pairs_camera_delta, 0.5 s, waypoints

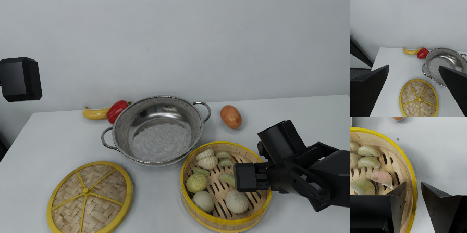R 229 146 539, 6 22 97, 100 -5 -5, 25. L -297 -51 389, -1 -8 100, 100 -9 0, 86. Camera 549, -8 -71 -70

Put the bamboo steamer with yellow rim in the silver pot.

R: position x=-1 y=+2 z=+3 rotation rx=-0.1 ry=-0.2 rz=+0.0 grip=-25
